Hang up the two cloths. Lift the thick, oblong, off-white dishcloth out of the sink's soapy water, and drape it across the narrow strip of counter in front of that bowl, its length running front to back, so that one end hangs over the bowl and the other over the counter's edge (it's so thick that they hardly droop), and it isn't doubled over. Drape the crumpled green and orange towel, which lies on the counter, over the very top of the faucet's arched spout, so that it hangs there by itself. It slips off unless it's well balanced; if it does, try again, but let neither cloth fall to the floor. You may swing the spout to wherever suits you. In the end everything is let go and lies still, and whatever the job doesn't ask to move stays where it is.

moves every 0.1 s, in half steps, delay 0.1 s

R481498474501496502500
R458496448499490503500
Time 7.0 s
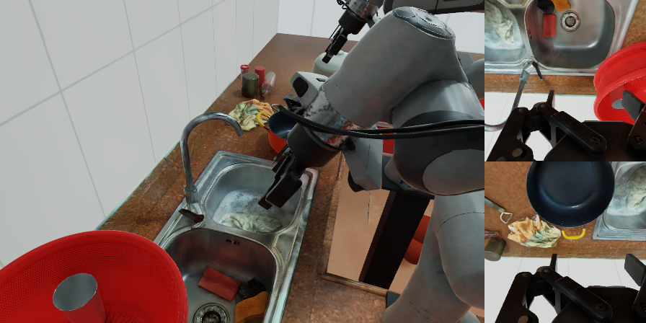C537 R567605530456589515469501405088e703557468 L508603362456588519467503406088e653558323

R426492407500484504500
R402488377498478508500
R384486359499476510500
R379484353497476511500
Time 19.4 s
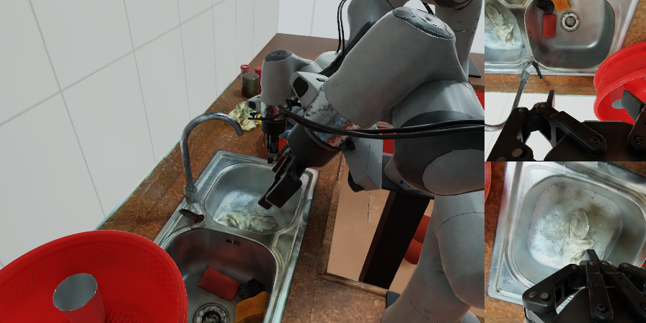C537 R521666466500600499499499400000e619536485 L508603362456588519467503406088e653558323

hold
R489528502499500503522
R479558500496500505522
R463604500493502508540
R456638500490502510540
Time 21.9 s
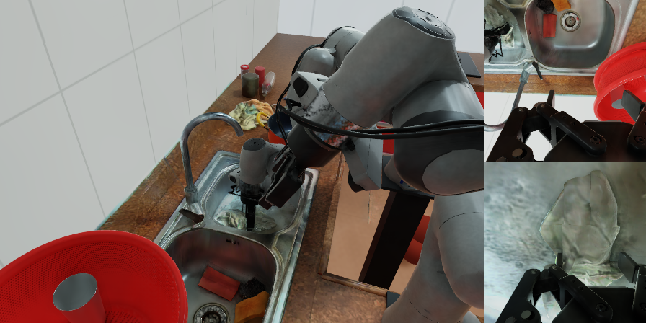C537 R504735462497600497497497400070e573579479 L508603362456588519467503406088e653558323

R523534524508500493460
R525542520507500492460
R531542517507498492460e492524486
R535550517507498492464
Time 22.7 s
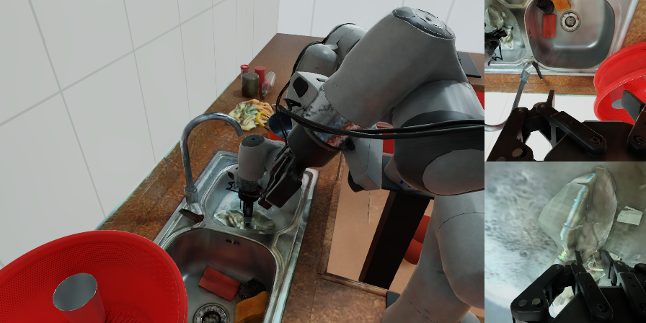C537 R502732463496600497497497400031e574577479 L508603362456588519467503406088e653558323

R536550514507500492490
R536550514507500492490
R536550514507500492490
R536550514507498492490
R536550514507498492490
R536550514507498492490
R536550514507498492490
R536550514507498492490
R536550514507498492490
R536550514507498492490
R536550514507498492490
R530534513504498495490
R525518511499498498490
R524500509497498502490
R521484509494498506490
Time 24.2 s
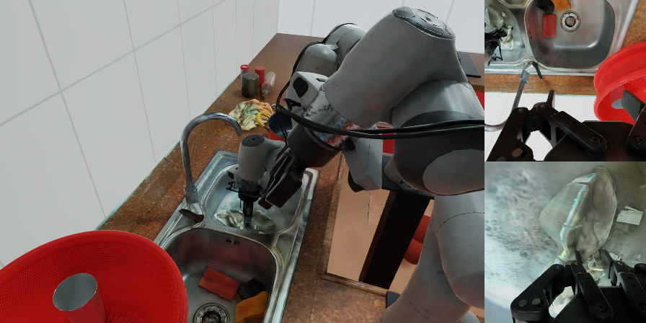C537 R502732463495600497497497400031e574577479 L508603362456588519467503406088e653558323

R527460510492498507490
R530436513492498507490
R535412517493496504490
R537392520495496503490
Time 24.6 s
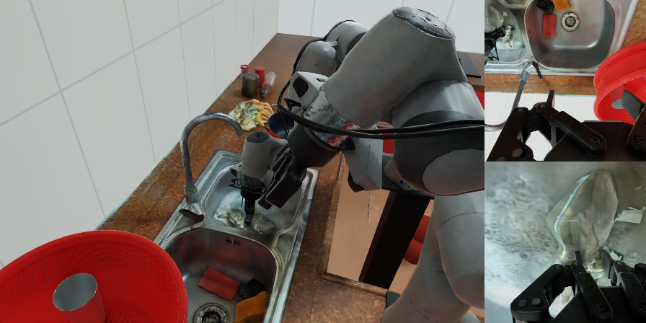C537 R503729463492599493495493400030e575574482 L508603362456588519467503406088e653558323

R540366521498496501472
R549350521500496500479
R559342519501494497486
R567338517501494495492
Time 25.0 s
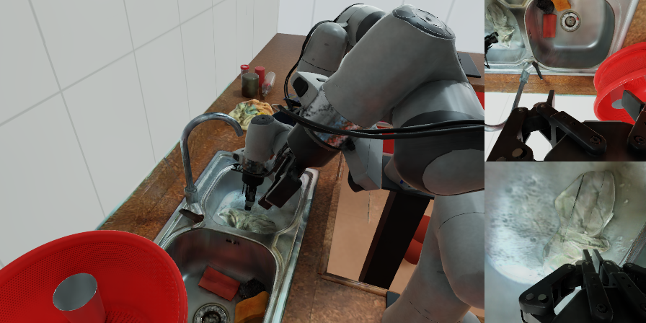C537 R503714465488599491496491401004e582563485 L508603362456588519467503406088e653558323

R579332517504496491500
R585328516508496486500
R594322511511496482500
R599320503511498482500
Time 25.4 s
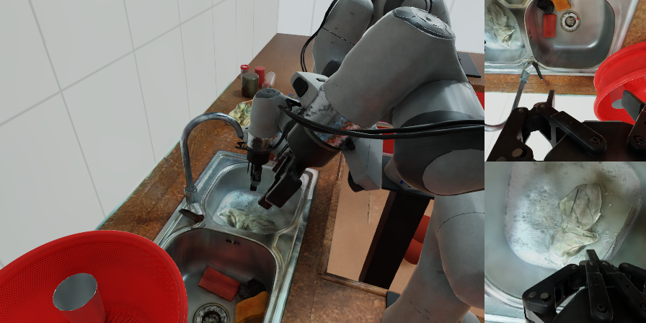C537 R508692466491599494497494400000e597549486 L508603362456588519467503406088e653558323

R594340499510500485500
R588364496509502488500
R570412497506502490500
R555454499503502494500
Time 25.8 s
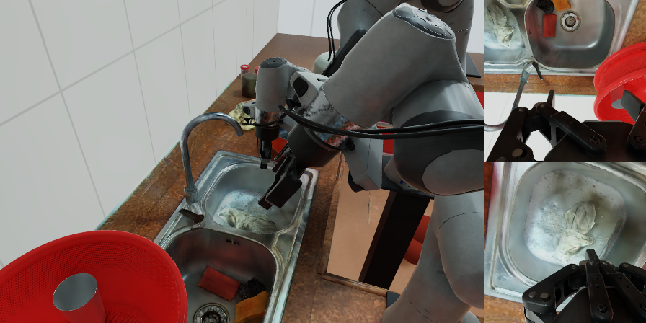C537 R516669466497600499498499400000e613538486 L508603362456588519467503406088e653558323

R539484500
R532498500
R529500497
R524496498
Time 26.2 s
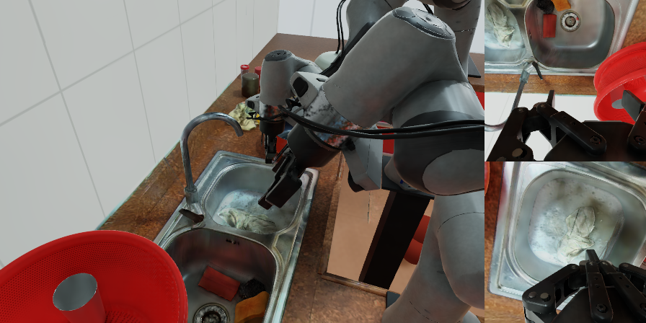C537 R519666467498600500497500400000e618536485 L508603362456588519467503406088e653558323

R520494498
R515490498
R511490498
R506492499
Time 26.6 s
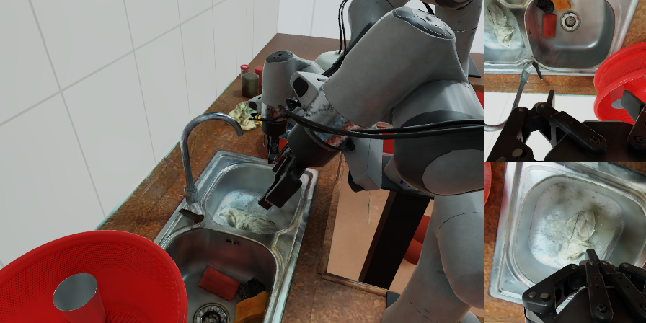C537 R521666466499600501497501400000e619536485 L508603362456588519467503406088e653558323

R502496499
hold
R497504499
R497504499
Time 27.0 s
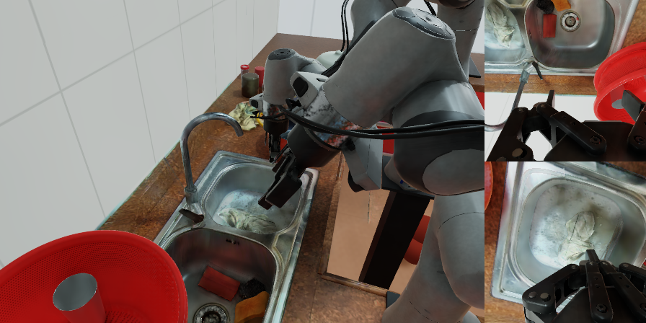C537 R522665466499600500496500400000e621535485 L508603362456588519467503406088e653558323

R497504499
R497504499
R497504499
R497504499
R497504499
R497504499
R497504499
R497504499
R496502498
R495500499
R495500499
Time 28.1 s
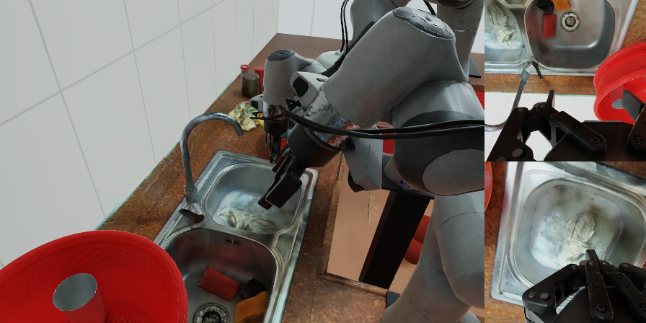C537 R522666466500600500497500400000e620535485 L508603362456588519467503406088e653558323

R495498499
R495498499
R497506499500486500514
R501512497500474500507
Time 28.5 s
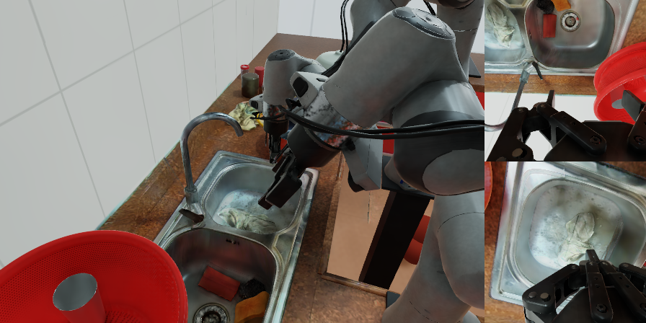C537 R522666466500600500498500400002e620536485 L508603362456588519467503406088e653558323

R505524497500458500514
R510532497500446500506
R513538495500436500518
R517542497500432500511
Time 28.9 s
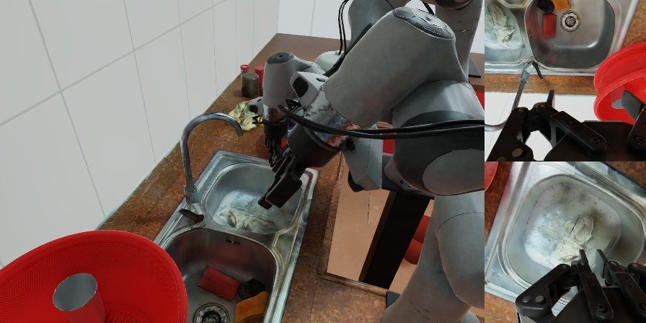C537 R523668466500600500519500402019e619536485 L508603362456588519467503406088e653558323

R518542499501430502520
R519542501501430502512
R517540502501430502522
R516540504501430502513
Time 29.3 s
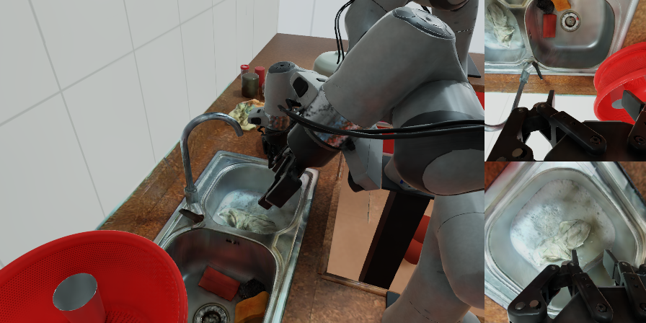C537 R525674465501600499551499414040e616537485 L508603362456588519467503406087e653558323

R515540505501428502523
R513540506502428503515
R510540506502428503523
R510540506502428503516
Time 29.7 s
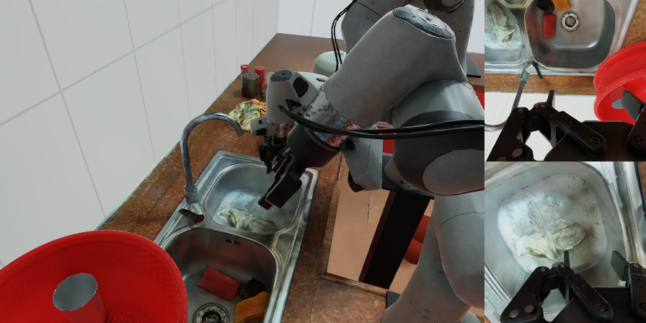C537 R526680464501600499578498437063e613539485 L508603362456588519467503406087e653558323

R508540507502428503519
R507540505502428503511
R505546504502428503511
R505552501502426503500
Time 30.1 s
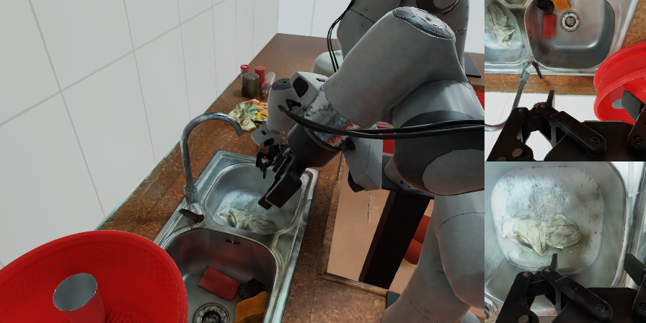C537 R527686463501600499595498469087e609541485 L508603362456588519467503406087e653558323

R504560500502426503500
R502564499502426503500
R498566497499428503500
R493566492499428503500
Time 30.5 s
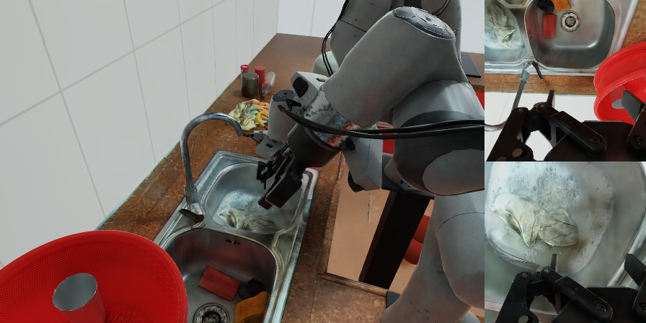C537 R528694463501600500600499505087e603544486 L508603362456588519467503406087e653558323

R486564492499428503500
R480564489499428503500
R477564488499428503500
R476566486498428501500
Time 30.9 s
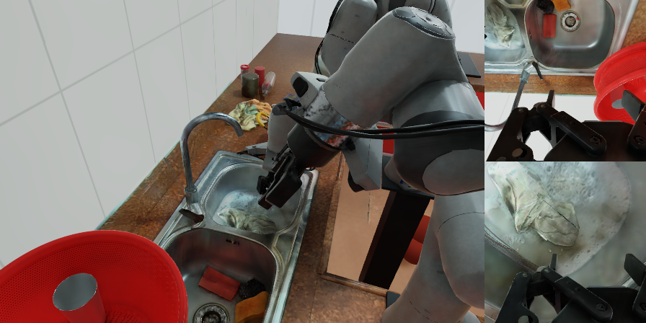C537 R528703462501600501592498540087e595550488 L508603362456588519467503406087e653558323

R475566484497426502500
R475568484497426502500
R475566484497428502500
R475566484497430502500
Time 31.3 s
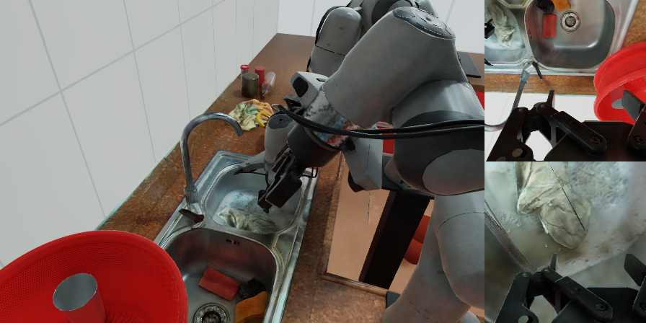C537 R526713461502600501571498570087e588557489 L508603362456588519467503406087e653558323

R478556485497440502500
R479548484496450505500
R484530488496466505500
R488514491496480505500
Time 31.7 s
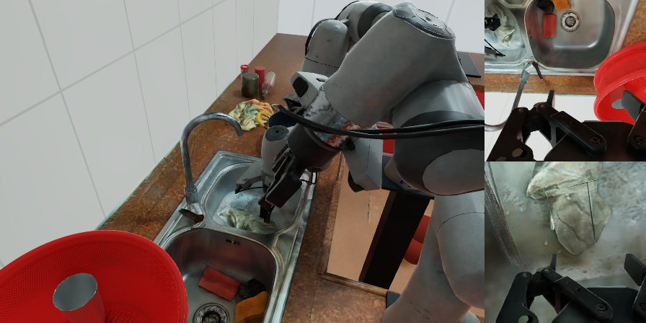C537 R524721459502600501549498587087e582563490 L508603362456588519467503406087e653558323

R491502496498490504500
R492496498498494504500
R495496499
R495496499
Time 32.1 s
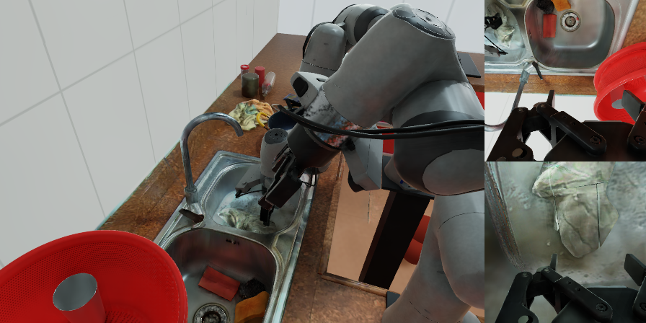C537 R523723458501600501544499590087e580565491 L508603362456588519467503406087e653558323

R497496499
hold
hold
R503502498
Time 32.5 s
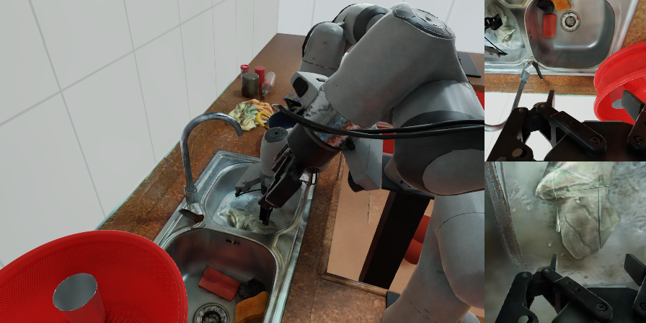C537 R522722459500600500542500591087e581565492 L508603362456588519467503406087e653558323

R505502497
R505502497
hold
hold
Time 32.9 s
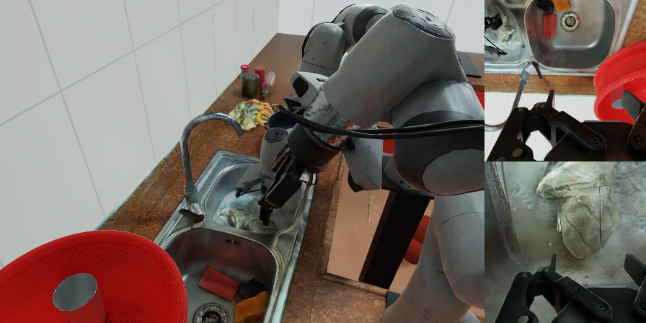C537 R523722458500600500542500591087e580566492 L508603362456588519467503406087e653558323

hold
hold
hold
hold
hold
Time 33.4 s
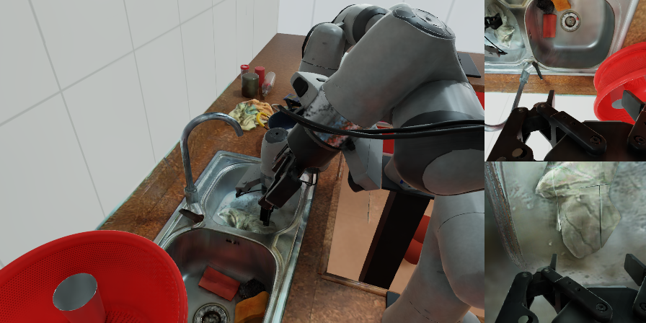C537 R523722458500600500543500590087e580566492 L508603362456588519467503406087e653558323

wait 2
R498502501
R498508501
R497512502
R497518502
R497524502
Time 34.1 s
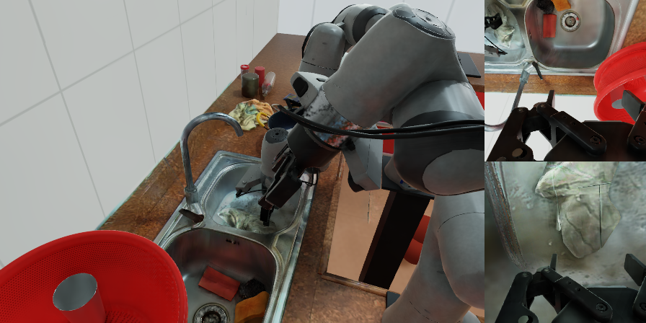C537 R523723458500600500543500590087e580566492 L508603362456588519467503406087e653558323

R495526503
R492528502
R489530502
R487528501
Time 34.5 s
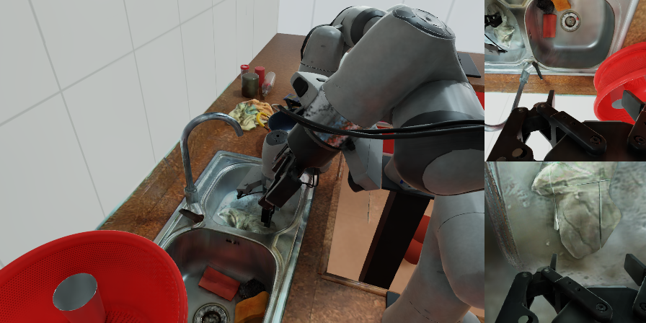C537 R524725458500600499543500590087e579567492 L508603362456588519467503406087e653558323

R485528502
R485530502
R487528501
R487528501
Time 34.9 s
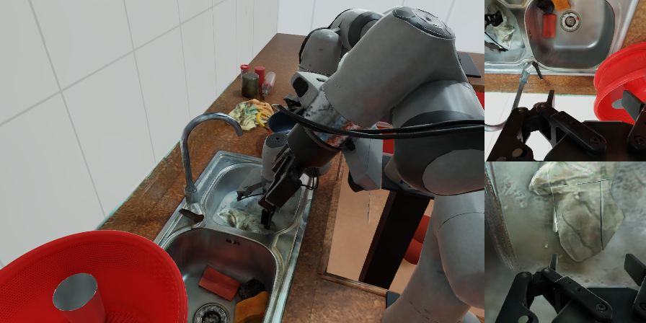C537 R524727459501600499543500590087e578569492 L508603362456588519467503406087e653558323

R486530499
R486526499
R487528501
R487530501
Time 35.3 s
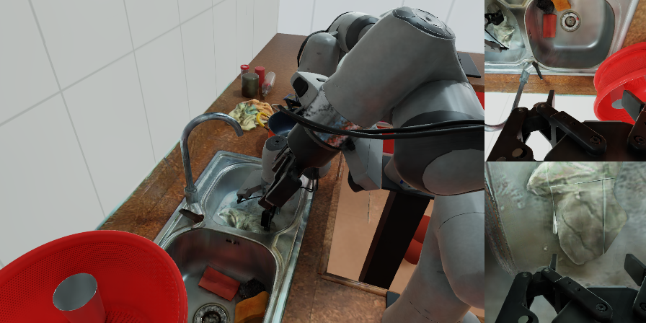C537 R524730459501600499543501590087e577571491 L508603362456588519467503406087e653558323

R487528501
R487528501
R487530501
R485528502
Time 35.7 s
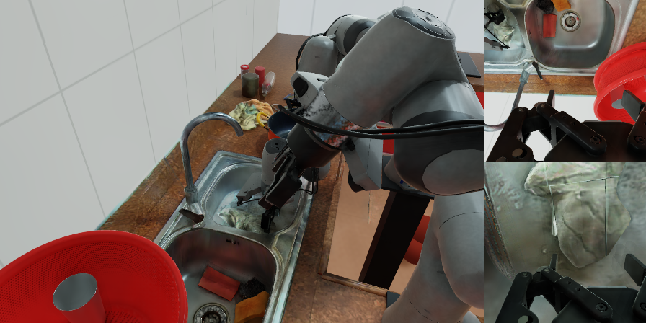C537 R524732458501600499543501590087e576573491 L508603362456588519467503406087e653558323

R485528502
R487530501
R487528501
R487530501
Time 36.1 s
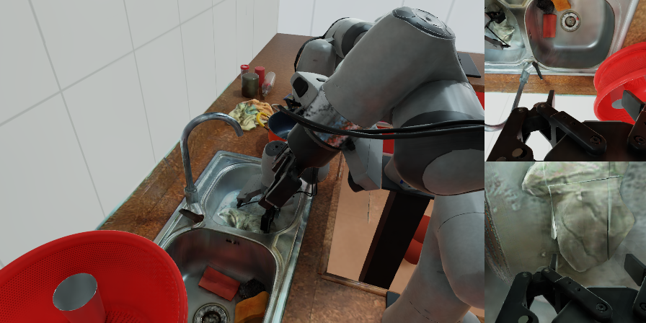C537 R524735459501600499543501590087e575575490 L508603362456588519467503406087e653558323

R487530501
R488528503
R488528503
R488530503
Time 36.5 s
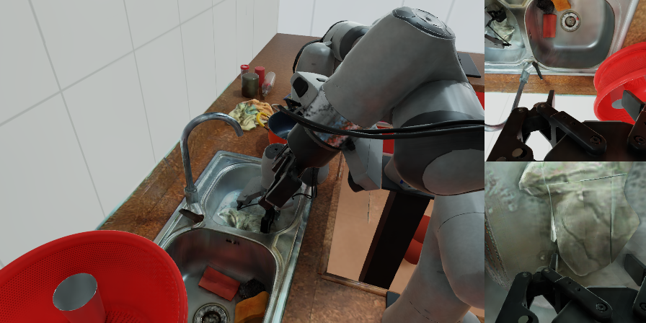C537 R524737458501600499543501590087e574577490 L508603362456588519467503406087e653558323

R487528501
R487530501
R487530501
R488528503
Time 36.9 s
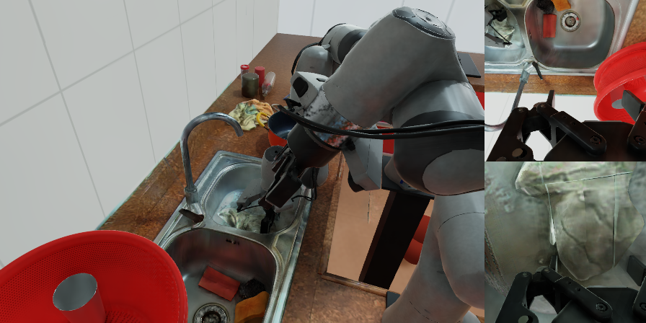C537 R524740458501600499543501590087e573579489 L508603362456588519467503406087e653558323

R488530503
R488530503
R488530503
R488524503
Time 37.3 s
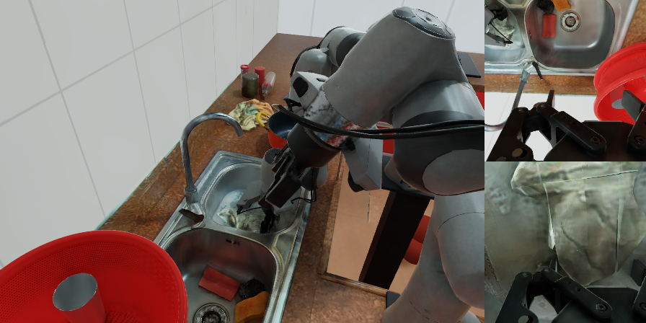C537 R524742458501600499543501590087e572581489 L508603362456588519467503406087e653558323

R488520503
R488514503
R488512503
R488512503
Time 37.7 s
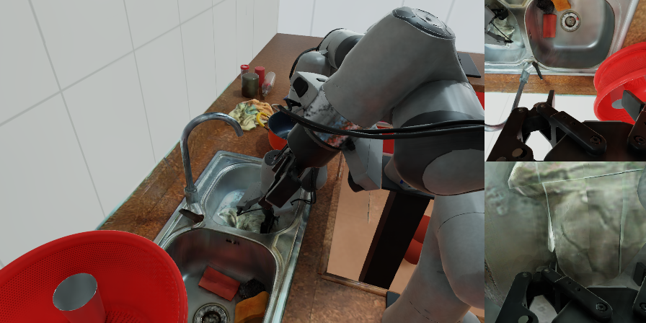C537 R524743458501600499543501590087e571582489 L508603362456588519467503406087e653558323

R489512502
R492510502
R494508501
R496506500
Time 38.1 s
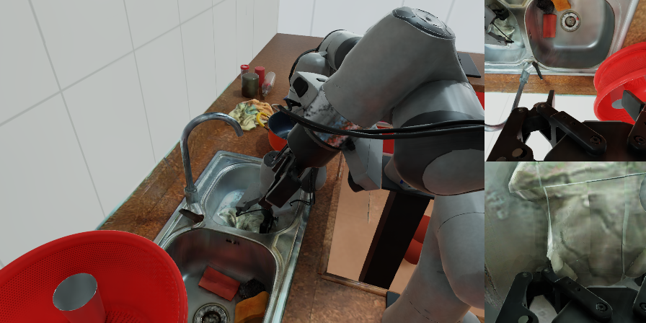C537 R523744459500600500543500590087e571583488 L508603362456588519467503406087e653558323

hold
hold
hold
hold
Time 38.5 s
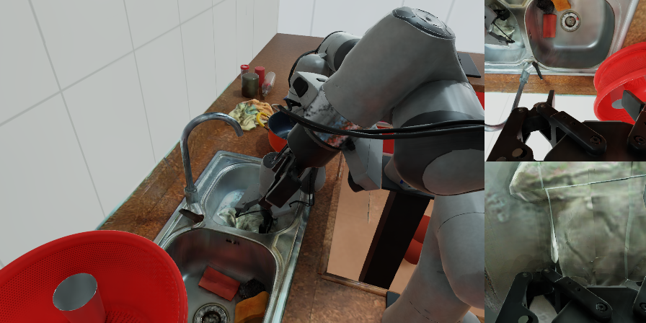C537 R522745458500600500543500590087e571584488 L508603362456588519467503406087e653558323

hold
hold
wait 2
R501498502500500500460
R501498502500500500460
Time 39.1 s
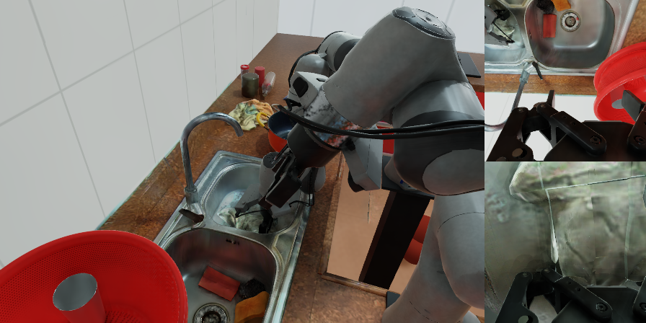C537 R522745458500600500543500590086e571584488 L508603362456588519467503406087e653558323

R504498502502500499460
R505500504501500497460
R506500503501500497460
R506500503501500497460
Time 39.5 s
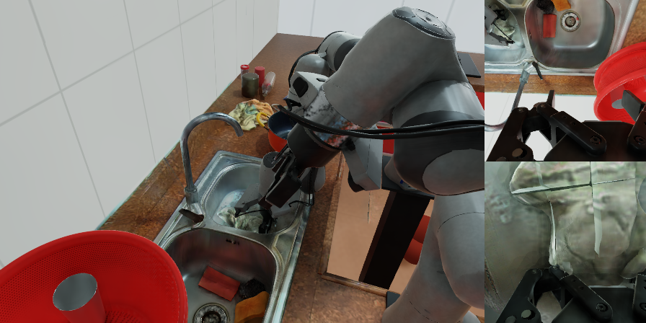C537 R522745458499600499543501590073e571584488 L508603362456588519467503406087e653558323

R506500503501500497460
R506500503
R506500503
R505500501
R505500501
R504500502
R504500502
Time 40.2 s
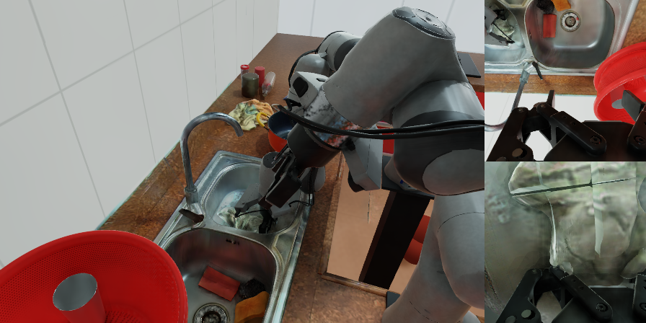C537 R522745459500600500543500590073e571584488 L508603362456588519467503406087e653558323

R503500501
hold
hold
R504478500
R504456500
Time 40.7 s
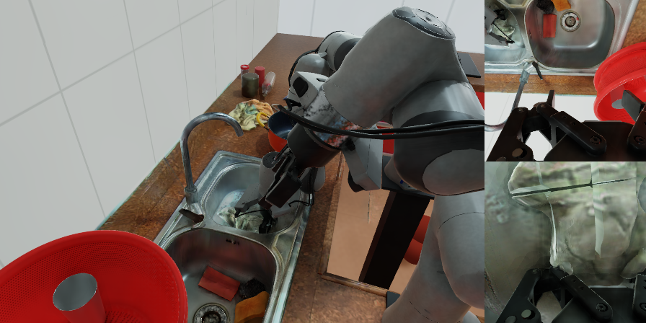C537 R522745459500600500543500590073e571583488 L508603362456588519467503406087e653558323

R503436498
R502416496
R502396496
R504384495
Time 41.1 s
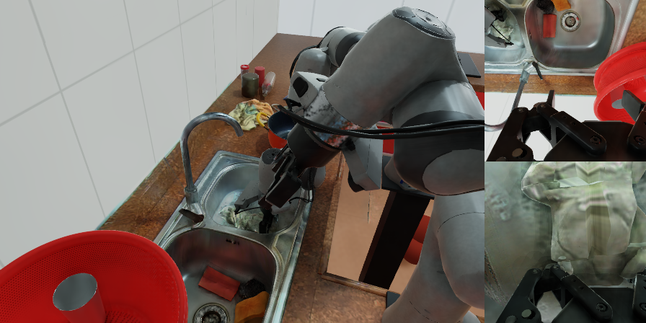C537 R523740459502600500544499590072e573579490 L508603362456588519467503406087e653558323

R510366497
R514352497
R520342498
R522338499
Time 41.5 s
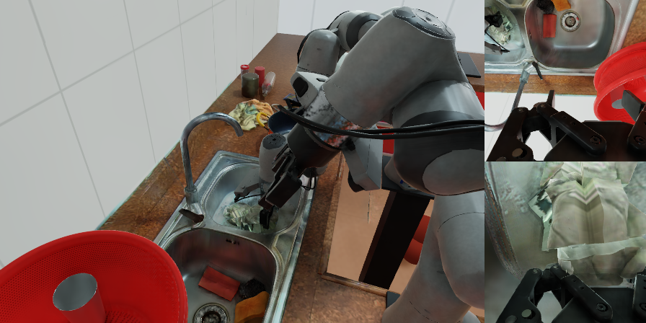C537 R523725459502600500544499590072e579568494 L508603362456588519467503406087e653558323

R531340498
R539342496
R558340492500500504490
R570336490500502504490
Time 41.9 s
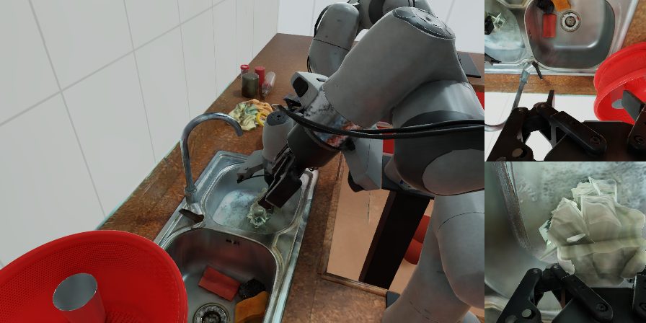C537 R526705458503600500544499590071e591554496 L508603362456588519467503406087e653558323

R589332486501504506490
R603332487502504508490
R597350493505504509490
R587370503509502511490
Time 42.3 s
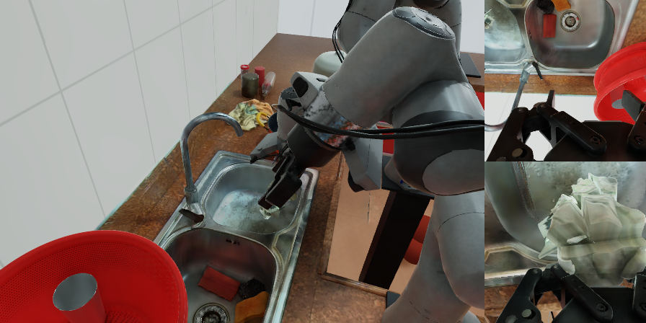C537 R539685452506600496547501588071e611540491 L508603362456588519467503406087e653558323

R552408514510500513490
R521438516508500514490
R499462510505498513490
R488474500500498512490
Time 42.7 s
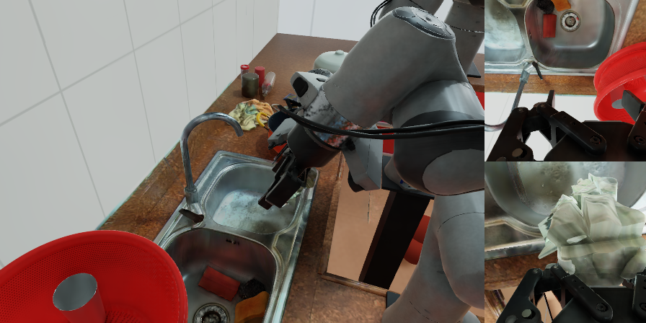C537 R549674454505600500549497587071e632533479 L508603362456588519467503406087e653558323

R483480491496498509490
R480480486496498509490
R480480489496498509490
R482482489498498508490
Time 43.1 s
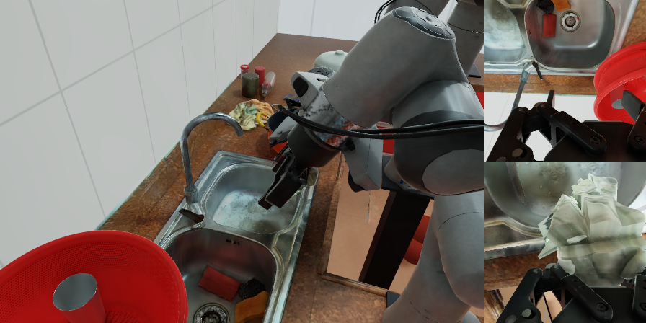C537 R549673454503600500549498587071e635533478 L508603362456588519467503406087e653558323

R488488491499498505490
R493494495
R496500498
hold
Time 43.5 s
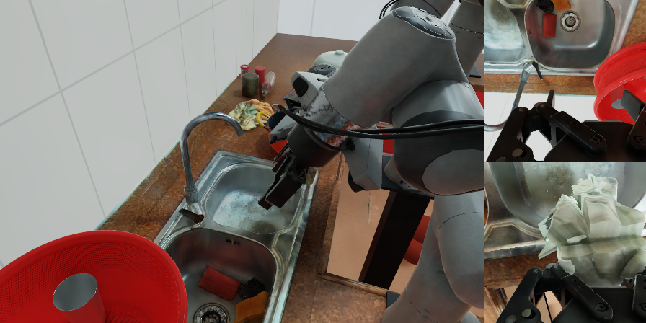C537 R547670453500600500548500588071e637532477 L508603362456588519467503406087e653558323

R498504501
R500504500
R501504497
R501504497
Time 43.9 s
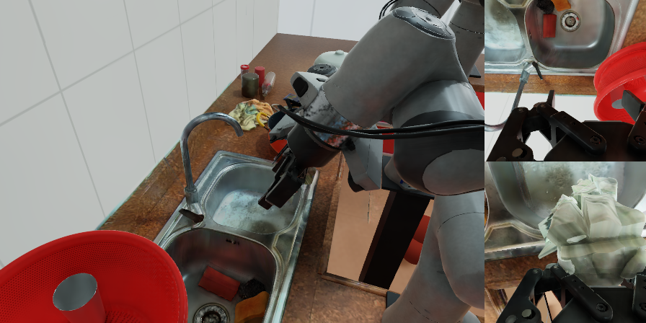C537 R547670454500600500548500588071e637532477 L508603362456588519467503406087e653558323

R501504497
R501504497
R501504497
hold
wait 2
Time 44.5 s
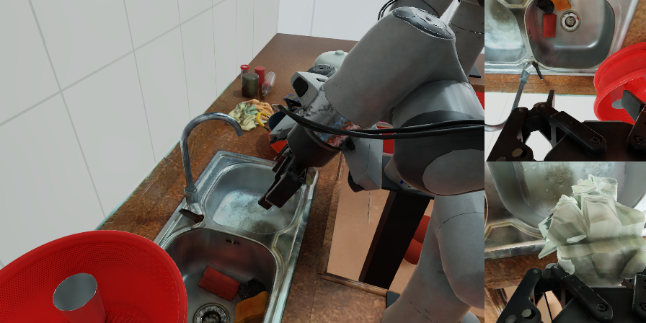C537 R548671453501600499548500588071e636533477 L508603362456588519467503406087e653558323

hold
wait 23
R522520494
R546538488
R571558480
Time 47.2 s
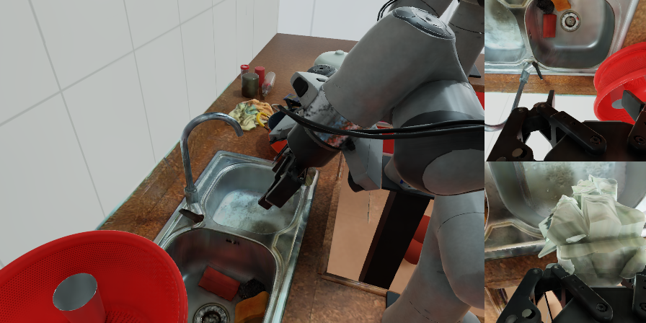C537 R548672453500600499548500588071e636533477 L508603362456588519467503406087e653558323

R588570473503502501490
R593570470
R592566468
R587560471
